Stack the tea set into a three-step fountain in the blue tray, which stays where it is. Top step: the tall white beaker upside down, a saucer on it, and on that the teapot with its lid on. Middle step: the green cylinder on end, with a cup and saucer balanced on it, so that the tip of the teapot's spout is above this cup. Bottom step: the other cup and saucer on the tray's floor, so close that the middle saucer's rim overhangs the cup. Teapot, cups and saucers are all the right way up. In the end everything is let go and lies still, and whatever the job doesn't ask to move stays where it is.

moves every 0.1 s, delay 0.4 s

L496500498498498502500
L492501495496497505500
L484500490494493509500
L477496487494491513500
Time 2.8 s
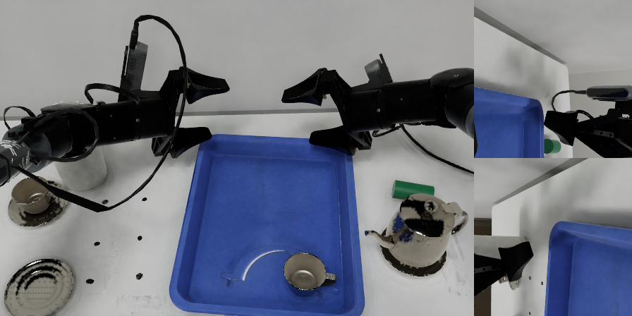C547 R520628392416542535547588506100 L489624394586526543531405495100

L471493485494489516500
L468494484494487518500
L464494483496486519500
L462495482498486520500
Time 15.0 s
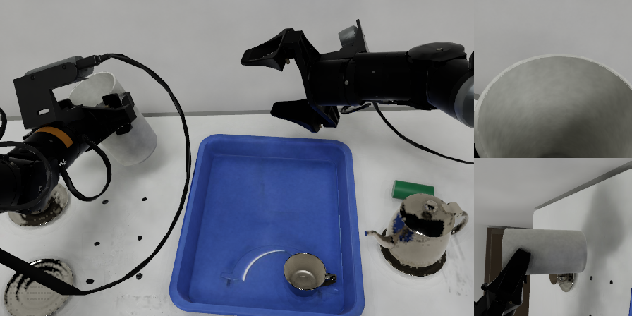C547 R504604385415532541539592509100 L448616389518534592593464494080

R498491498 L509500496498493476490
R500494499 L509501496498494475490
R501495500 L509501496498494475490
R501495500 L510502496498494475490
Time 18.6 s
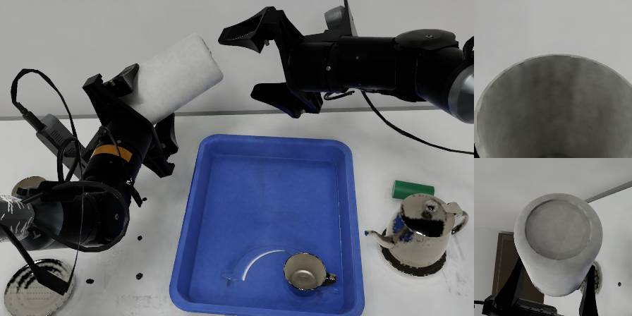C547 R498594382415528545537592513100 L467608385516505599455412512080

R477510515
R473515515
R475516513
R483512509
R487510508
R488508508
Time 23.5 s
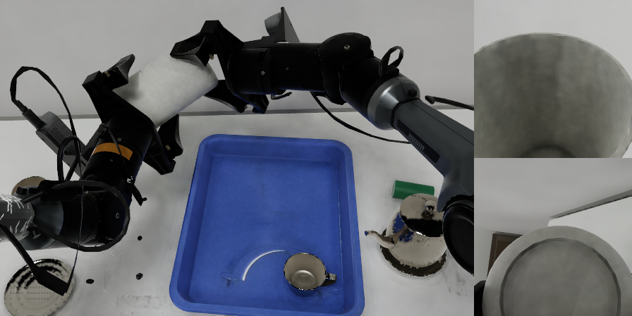C547 R480602390415529545539591515075 L467606385516504599454412511099

R501496501 L494491475498500502500
R501497501 L493485467499501503500
R504499500501501497490 L491489468499504510500
R507501498502501494490 L489496472498506516500
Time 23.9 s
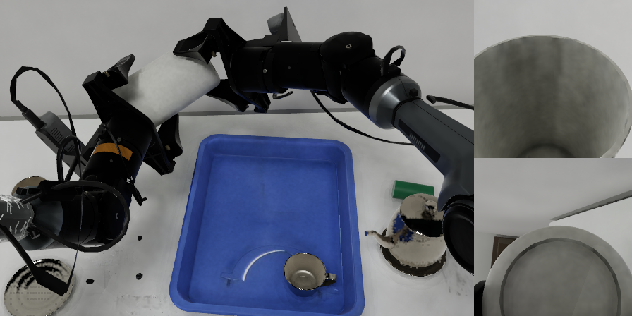C547 R481602391415529545538592513075 L467606385517504599454412511099

R512502495504502489490 L487506474496508521500
R515501493505502486490 L485513475494509524500
R519504493507502482490 L484518474493509525500
R521507493509502479490 L484520474493509525500
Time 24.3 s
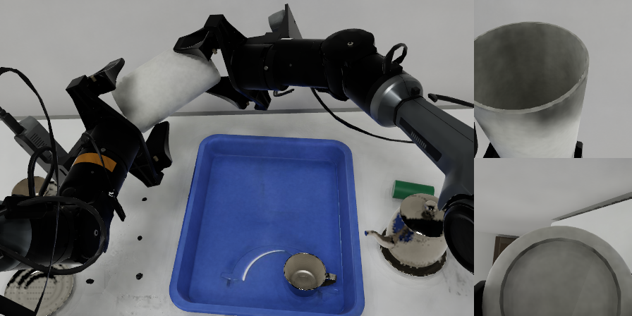C547 R482601391416529545538591513075 L465601375519505598460409513099

R523510492509502478490 L483522473493508524500
R524512492509502477490 L482523473493508524500
R523512492510501477490 L480524473493508524500
R522511492510500477490 L480524473493508525500
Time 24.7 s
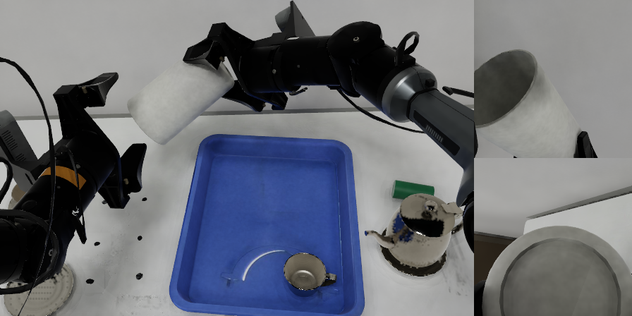C547 R487603389421540547552583517075 L461602367526514595485403519099

R520510492511499478490 L479525472493508525500
R519509491511498478490 L479525472493508525500
R517509491511497478490 L479526472493509524500
R517508492512496478490 L479526473493509524500
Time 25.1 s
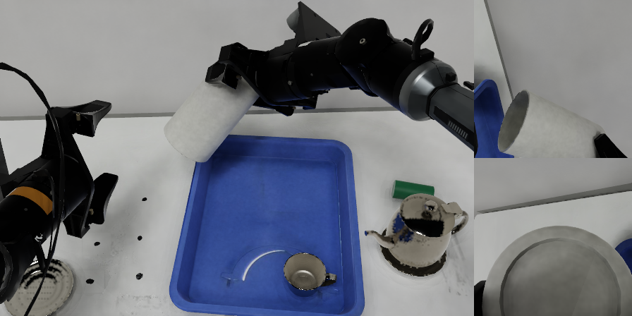C547 R496607386433554552572566524075 L456607359530527592512404524099

R516509494512495479490 L479526473492509524500
R515510494512495479490 L478525473492509524500
R513511495512493479490 L478525473493509524500
R511512496512492479490 L478526473493509524500
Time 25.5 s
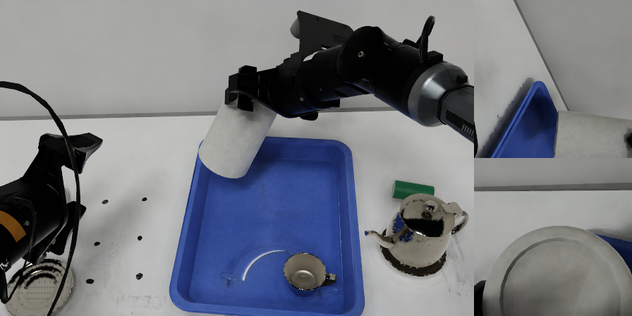C547 R503612383446564555584543532075 L449613351530539587539412526099

R508511497511492482490 L478526473493509524500
R505510498510493484490 L478525473493510523500
R501512499508495490490 L478524474492510523500
R498514500506497495490 L479524475492511523500
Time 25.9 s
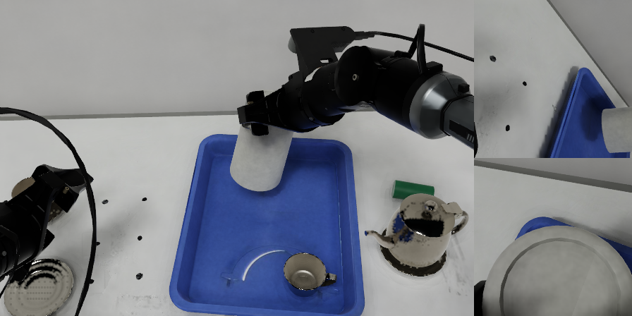C547 R509617381458570558589520541075 L443619343528551581563427525099

R496509501504498498490 L480524476492511523500
R496505501503499499490 L480523476493511522500
R495503500503498499490 L480523477493512522500
R495502500503498500490 L480522478492512521500
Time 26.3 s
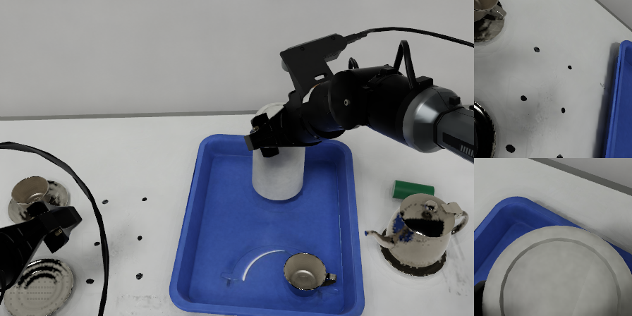C547 R512622380465572560588503548075 L437625336523562575582446519099

R495502500 L482522481492513521500
R496501500 L483522482492514520500
R496501500 L485522485493515519500
R497501500 L486523488493516519500
